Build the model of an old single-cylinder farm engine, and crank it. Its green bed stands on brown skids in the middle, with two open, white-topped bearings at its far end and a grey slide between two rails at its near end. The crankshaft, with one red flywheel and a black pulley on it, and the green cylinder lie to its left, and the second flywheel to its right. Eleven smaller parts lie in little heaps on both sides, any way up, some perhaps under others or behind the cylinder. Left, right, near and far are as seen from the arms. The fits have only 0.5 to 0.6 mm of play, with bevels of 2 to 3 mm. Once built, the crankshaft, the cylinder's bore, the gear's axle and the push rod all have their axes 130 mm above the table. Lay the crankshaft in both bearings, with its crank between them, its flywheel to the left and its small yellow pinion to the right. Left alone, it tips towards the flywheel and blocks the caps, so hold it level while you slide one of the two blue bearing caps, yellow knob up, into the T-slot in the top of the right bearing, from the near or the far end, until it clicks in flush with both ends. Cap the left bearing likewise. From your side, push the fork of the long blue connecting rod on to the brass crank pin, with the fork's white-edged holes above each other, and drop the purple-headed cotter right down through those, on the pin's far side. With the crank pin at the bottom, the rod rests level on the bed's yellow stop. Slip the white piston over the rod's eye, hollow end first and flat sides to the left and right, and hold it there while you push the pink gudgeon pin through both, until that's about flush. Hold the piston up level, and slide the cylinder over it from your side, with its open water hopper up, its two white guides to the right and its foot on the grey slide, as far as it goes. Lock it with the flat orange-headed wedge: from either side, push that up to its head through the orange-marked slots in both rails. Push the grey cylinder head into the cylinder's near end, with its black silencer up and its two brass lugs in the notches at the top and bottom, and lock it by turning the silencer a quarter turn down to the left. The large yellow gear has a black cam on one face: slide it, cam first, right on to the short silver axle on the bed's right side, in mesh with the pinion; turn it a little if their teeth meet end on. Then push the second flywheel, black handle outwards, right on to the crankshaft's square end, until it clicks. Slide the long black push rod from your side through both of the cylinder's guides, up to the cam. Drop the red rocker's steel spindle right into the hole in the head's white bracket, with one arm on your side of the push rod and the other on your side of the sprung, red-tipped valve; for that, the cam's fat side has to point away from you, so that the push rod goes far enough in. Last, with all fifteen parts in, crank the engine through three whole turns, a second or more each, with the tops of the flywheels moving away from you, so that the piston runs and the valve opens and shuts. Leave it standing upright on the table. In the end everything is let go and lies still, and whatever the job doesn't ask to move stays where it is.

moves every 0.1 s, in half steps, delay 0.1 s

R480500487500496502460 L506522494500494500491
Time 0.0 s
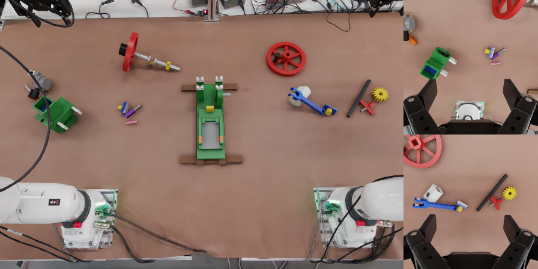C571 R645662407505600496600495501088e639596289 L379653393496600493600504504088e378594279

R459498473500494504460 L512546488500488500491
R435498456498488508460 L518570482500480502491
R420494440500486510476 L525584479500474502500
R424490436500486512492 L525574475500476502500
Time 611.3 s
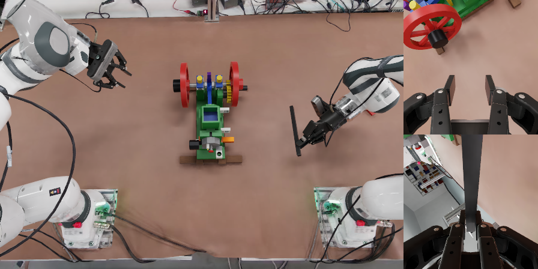C571 R583725314425536444553582481014e638597291 L427689366542591500454521414043e389593251

R429504454502496518490
R419502452501496522490
R439504456500496516490
R437504452502496516490
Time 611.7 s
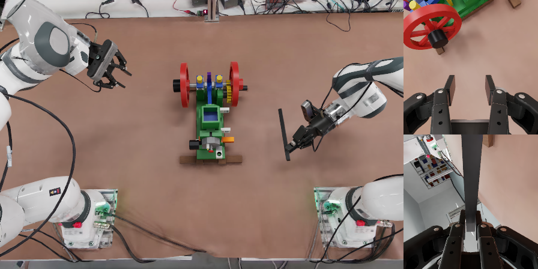C571 R571724309423528443544589484014e635598293 L427689366542591500454521414043e389593251

R433502450502498518490
R423500446503498522490
R441504450502496516490
R441506446502496516490
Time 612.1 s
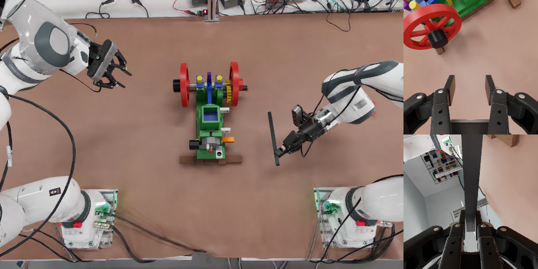C571 R561722304420521444534593487014e632599294 L427689366542591500454521414043e389593251

R435504444504498518490
R428502438503500522490
R445504445502498516490
R446506439502498514490
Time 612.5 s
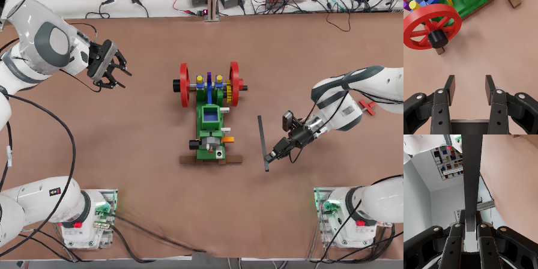C571 R551721298418514444524597490014e629600296 L427689366542591500454521414043e389593251

R444504438504500514490
R434502430504502516490
R452506437502500512490
R454508431502500510490
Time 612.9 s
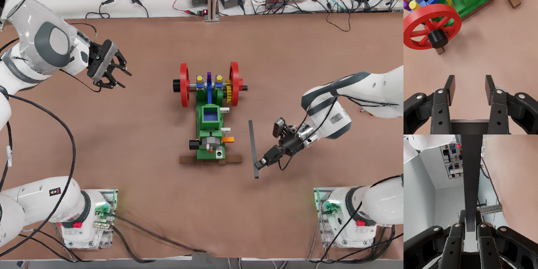C571 R541720291417508445515599492014e625601298 L427689366542591500454521414043e389593251

R452508429504502510490
R444508420506502512490
R460510429504500508490
R462512423504498506490
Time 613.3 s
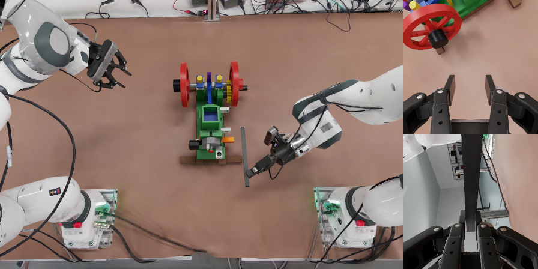C571 R533719283415503447507600495014e621602298 L427689366542591500454521414043e389593251

R460516421504500506490
R460516421504502504490
R462522409504500504490
R465526403504500502490
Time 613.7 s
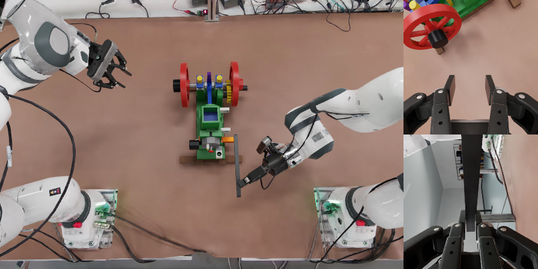C571 R525718274414499449501600498014e616603298 L427689366542591500454521414043e389593251

R470534407504500500490
R474538413504500500490
R489544454
R498544488
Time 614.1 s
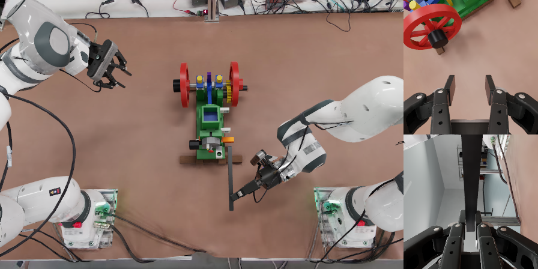C571 R520720263414498450497600500014e612606300 L427689366542591500454521414043e389593251

R502540508500498494490
R502538518500498494490
R506534514500496494490
R510530506500494496490
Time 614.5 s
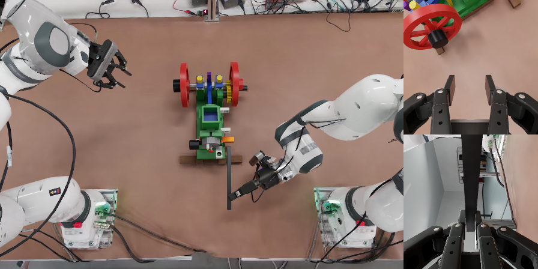C571 R519723268412498452498600501014e610608303 L427689366542591500454521414043e389593251

R512530502500492496490
R512530500498492496490
R512530500498492496490
R512530500498492496490
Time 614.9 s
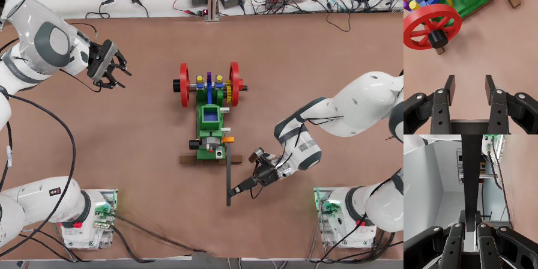C571 R519724270412498452497600501014e610610305 L427689366542591500454521414043e389593251

R512530500498492494490
R512526498498492494490
R512524492498492494490
R512520486498492496490
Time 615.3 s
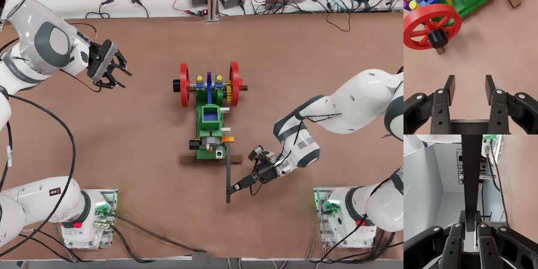C571 R518725273412498453497600501014e610611307 L427689366542591500454521414043e389593251

R512520484498492494490
R512518482498492494490
R512518482498492494490
R512518482498492494490
R512518482498492494490
R512518482498492494490
R510516486498494496490
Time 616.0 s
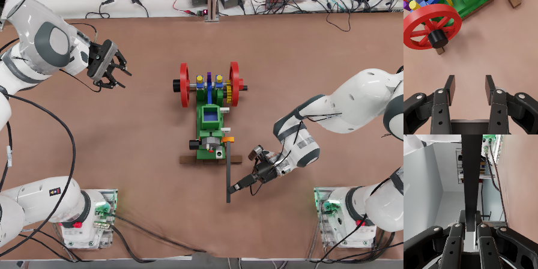C571 R519727272413499451498600501014e610611307 L427689366542591500454521414043e389593251

R506510490498496498490
R502506496
R502504498
hold
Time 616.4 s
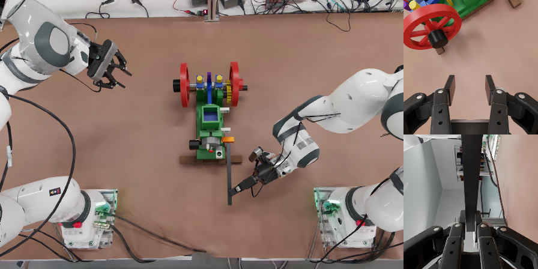C571 R520728271413499450499600500014e609612308 L427689366542591500454521414043e389593251

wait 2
R502502504500496500490
R502502510500494502490
R500502516
R497502522
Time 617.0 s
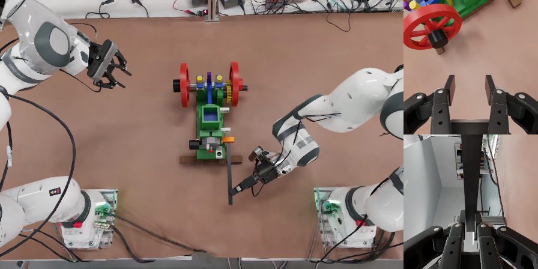C571 R520728272415499448498600502014e610613309 L427689366542591500454521414043e389593251

R497500526
R497498530
R497496538
R497494542
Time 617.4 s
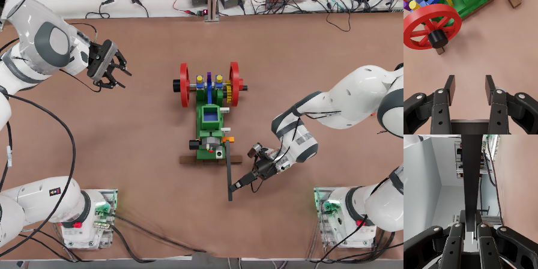C571 R520729276415500448498600502014e610613310 L427689366542591500454521414043e389593251

R497494534
R497494528
R499494522
R500494514
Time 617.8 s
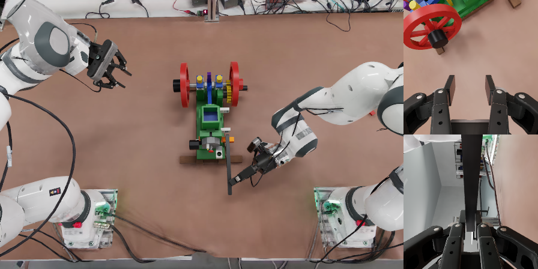C571 R520729281415500448498600503014e611614311 L427689366542591500454521414043e389593251

R498494516
R498494516
R498492516
R498492518
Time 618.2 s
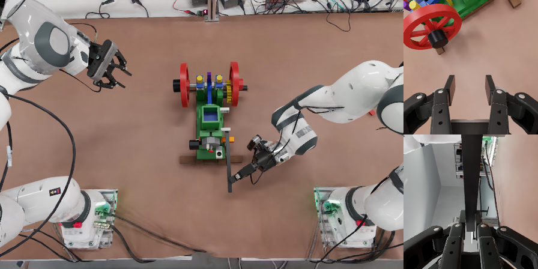C571 R520729283415500448498600503014e611614312 L427689366542591500454521414043e389593251

R498492518
R498492516494502500490
R498492512494502500490
R498492508494502500490
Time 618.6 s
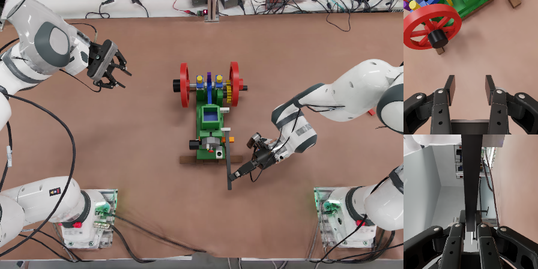C571 R520729285415500448498600503014e612614312 L427689366542591500454521414043e389593251

R498492506
R500492506
R500492506
R500492504
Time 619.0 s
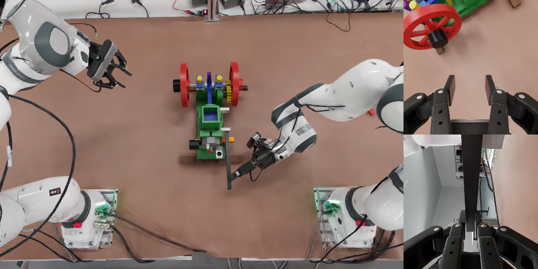C571 R520729285415500448499600502014e612614312 L427689366542591500454521414043e389593251

R500492504
R500492504
R500492504
R500492504
R500494504
R500496504
hold
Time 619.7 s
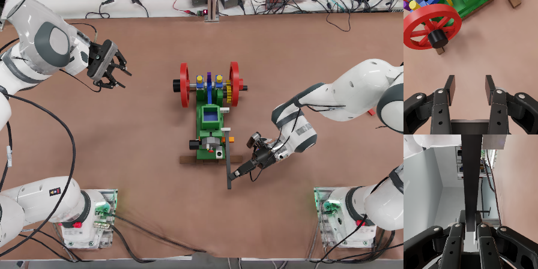C571 R520728285414499448498600500014e612614312 L427689366542591500454521414043e389593251

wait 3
R500500506
R500500508
R500500514
R500500518
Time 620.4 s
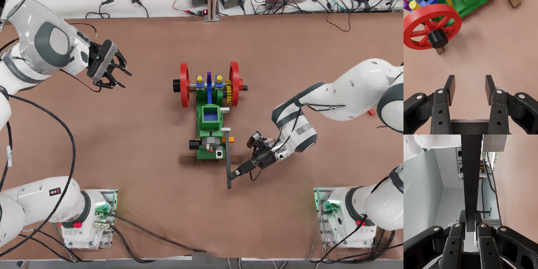C571 R520728287414499449499600500014e612614312 L427689366542591500454521414043e389593251

R499500522
R499500524
R499500532
R499500536
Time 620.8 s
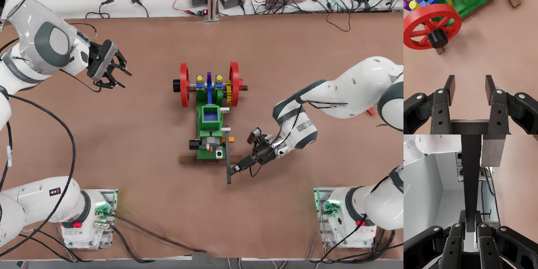C571 R520728292413499450499600500014e613614313 L427689366542591500454521414043e389593251

R499500544
R497500546
R495502532
R495502528
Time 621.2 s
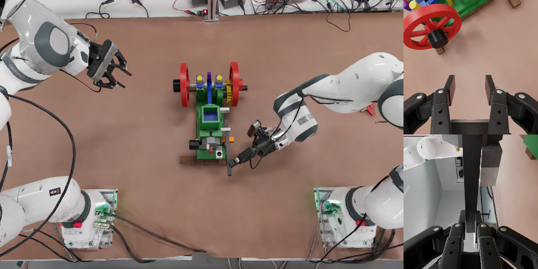C571 R520728299413500450500600500014e614615314 L427689366542591500454521414043e389593251

R493502522
R494502514
R494502512
R496502510
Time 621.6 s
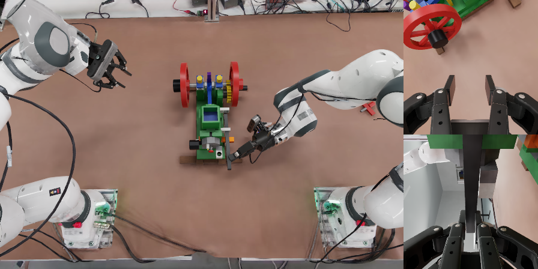C571 R520728304413500450499600500014e615616315 L427689366542591500454521414043e389593251

R496502508
R496502510
R494500506
R494500506
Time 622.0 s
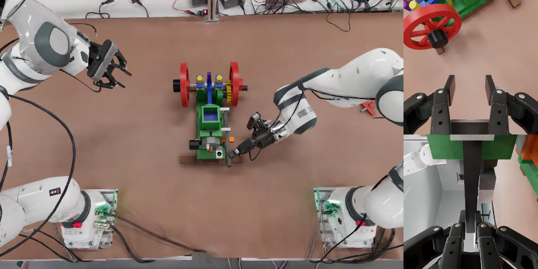C571 R520728306413499450499600500014e615616316 L427689366542591500454521414043e389593251

R494500508
R494502510
R494502510
R494502510
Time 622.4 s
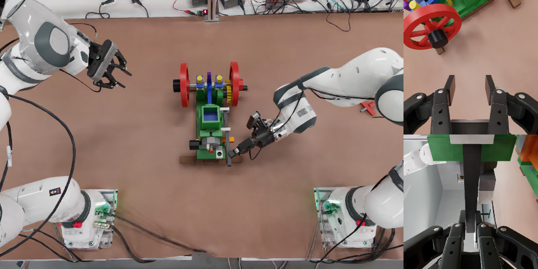C571 R520728306414499449499600500014e615616317 L427689366542591500454521414043e389593251

R494502510
R494502510
R494502510
R494500510
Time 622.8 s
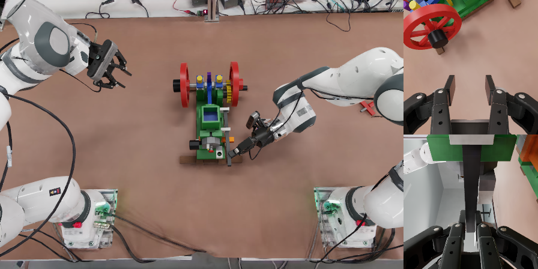C571 R520728306414499448499600500014e615617317 L427689366542591500454521414043e389593251

R494500510
R494500510
R496500510
R498500504
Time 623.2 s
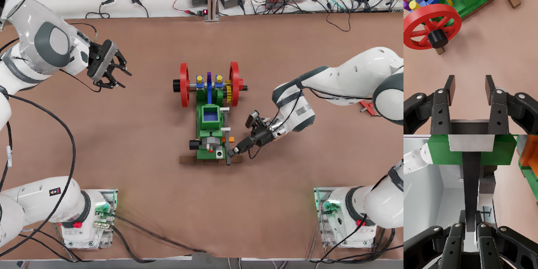C571 R519728308414498448498600500014e615618318 L427689366542591500454521414043e389593251

hold
R498500484
R501500478
R501500478
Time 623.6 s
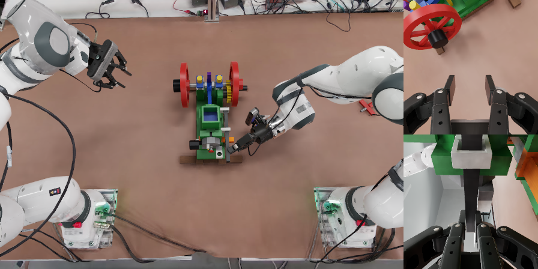C571 R519728311414499449498600500014e615618318 L427689366542591500454521414043e389593251

R500500494
R502500510500502500490
R502500516
R501500520
R501500522
R501500520
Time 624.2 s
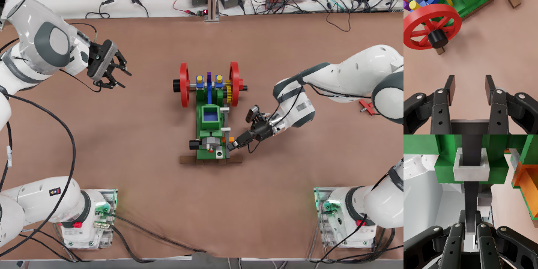C571 R519728315413499451499600501014e615618319 L427689366542591500454521414043e389593251

R501500522
R501500520
R502500510
R502500504
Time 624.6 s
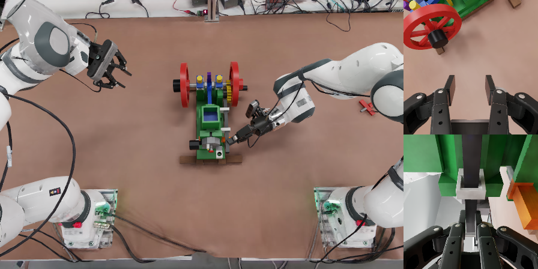C571 R519728321413500452499600501014e616619320 L427689366542591500454521414043e389593251

R502500500
R502500496
R502500502
R502500508
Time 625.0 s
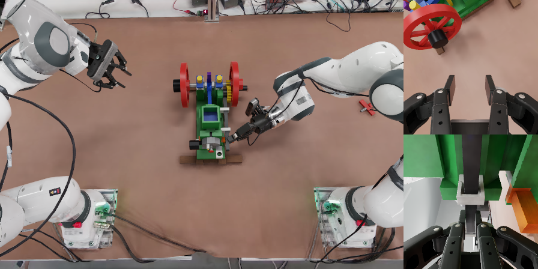C571 R519728321413499451498600501014e616620320 L427689366542591500454521414043e389593251

R502500510
R500500506
R500500504
hold
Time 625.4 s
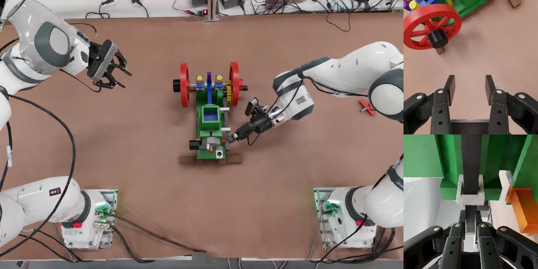C571 R519728321414499450498600500014e616620321 L427689366542591500454521414043e389593251

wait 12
R500500504500500498514
R500500504500500498511
R500500504500500498511
hold
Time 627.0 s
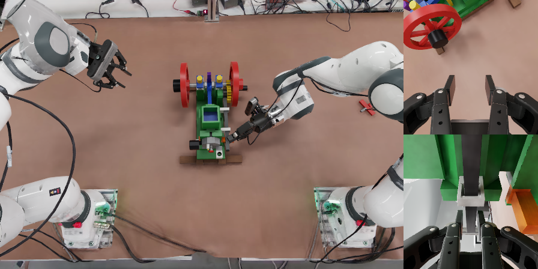C571 R519728324413499450499600500026e616621321 L427689366542591500454521414043e389593251

R500504482
R499506472
R499504470
R499502472
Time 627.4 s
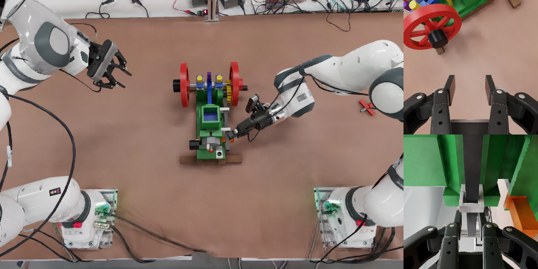C571 R519728325413499451499600500025e617621322 L427689366542591500454521414043e389593251

R499502472
R499500472
R499500472
R499500472
R499500470
R499500470
R501500472
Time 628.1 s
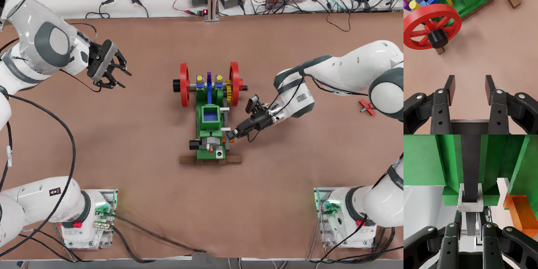C571 R519728324413499451499600500025e617621322 L427689366542591500454521414043e389593251

R503500476
R503500480
R503500480
R503500480
R503500480
R503500480
R502500482
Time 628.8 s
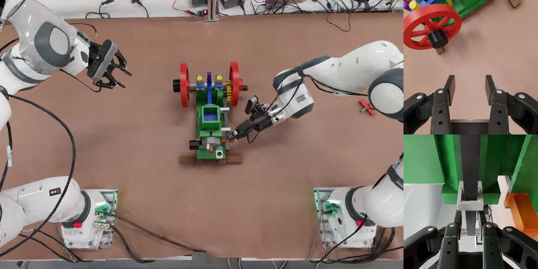C571 R519728323413499450499600499025e616621321 L427689366542591500454521414043e389593251

R502498486
R502498492
R504496498
R504496500
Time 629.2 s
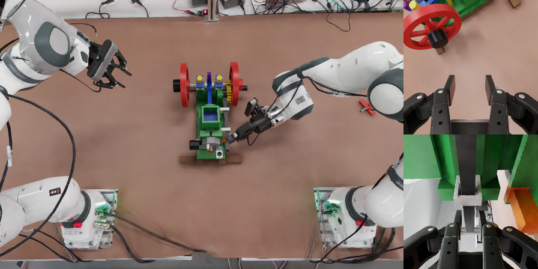C571 R519729321414499449499600498025e616621321 L427689366542591500454521414043e389593251

R504496500
R504496500
R504496500
R504494502
R502494502
R502494502
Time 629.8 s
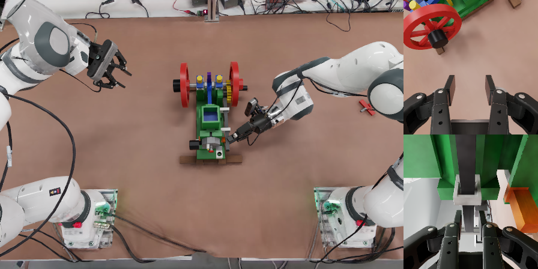C571 R519729321414499449499600499025e616621321 L427689366542591500454521414043e389593251

R502494500
R502496500
R502496500
R512496506
R522496513
R535496521
R547494529
R563492538498504500500
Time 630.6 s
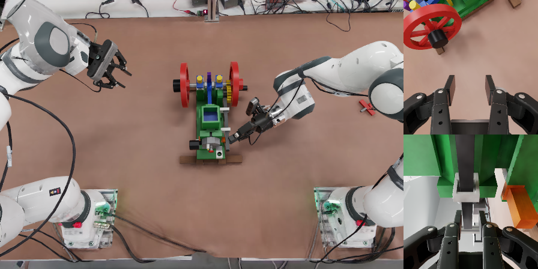C571 R523730323414501449501600501025e618620321 L427689366542591500454521414043e389593251

R575490542494506498500
R585492544492508494518
R591492544488510490518
R585490540486510488517
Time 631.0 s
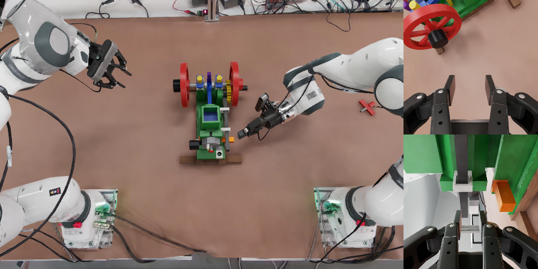C571 R534731329413503451503600501038e622620322 L427689366542591500454521414043e389593251

R585488538484512484500
R585488538483512480500
R587488538483514478500
R565486528486510484500
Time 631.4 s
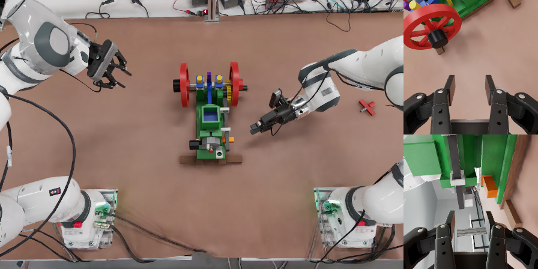C571 R546732335410508456512599495042e627617321 L427689366542591500454521414043e389593251

R567490528484512482500
R571494528483514478500
R581498534481516471500
R565494528485512478500
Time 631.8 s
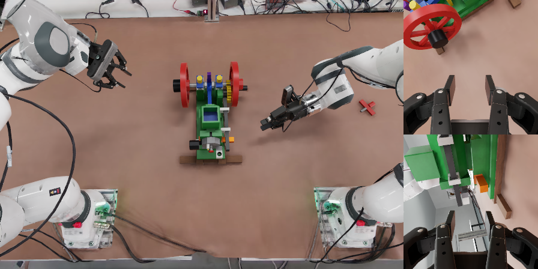C571 R557733340409515461521597489042e631613318 L427689366542591500454521414043e389593251

R567490530485514478500
R573492530483516474500
R577494532483518472500
R585492534481520471500
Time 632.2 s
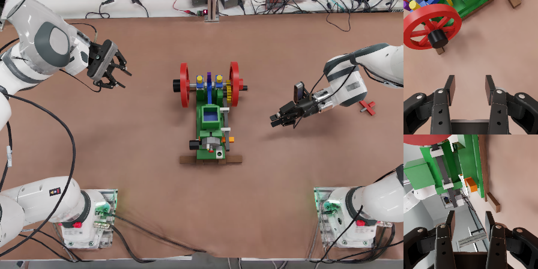C571 R567734344409524466531593482042e634610314 L427689366542591500454521414043e389593251

R589490534481520469500
R587490532481520471500
R589490532481520471500
R589490532481520471500
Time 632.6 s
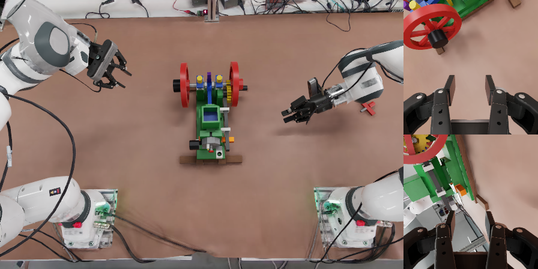C571 R580734349411535472542586472042e637606309 L427689366542591500454521414043e389593251

R587490530481520471500
R587490530481520473500
R589488528481520473500
R589490528483520474500
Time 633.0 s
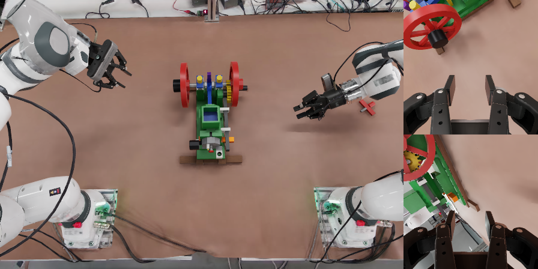C571 R594734354414545476551577462042e640603304 L427689366542591500454521414043e389593251

R593490528483518474500
R595490529483518476500
R595490531483520476500
R569490528486516482500
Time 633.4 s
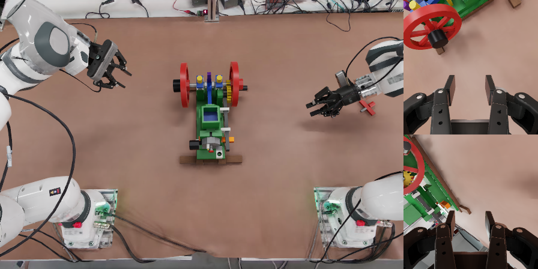C571 R608734357419555480557567454042e642601301 L427689366542591500454521414043e389593251

R571492528484516482500
R575494528483516478500
R589496532483518474500
R597496535483520472500
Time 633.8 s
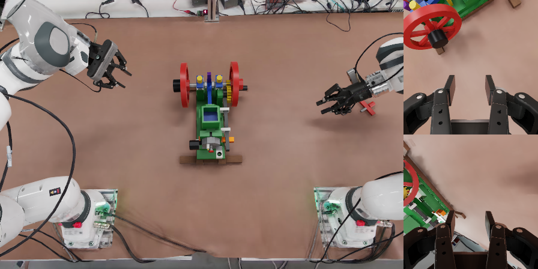C571 R619735359424562481561558446042e644600299 L427689366542591500454521414043e389593251

R601494535483522472500
R595494533483522474500
R595496531481522473500
R595500531481522473500
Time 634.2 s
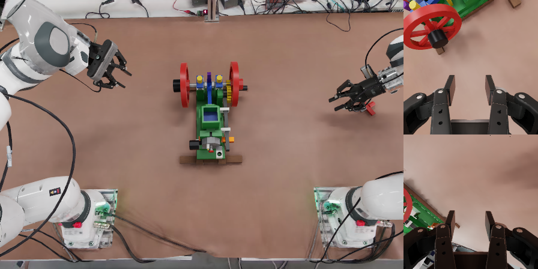C571 R635735363433573483563544436042e645600297 L427689366542591500454521414043e389593251

R591502528481520473500
R593504528483520474500
R597508531483520474500
R599512531483520474500
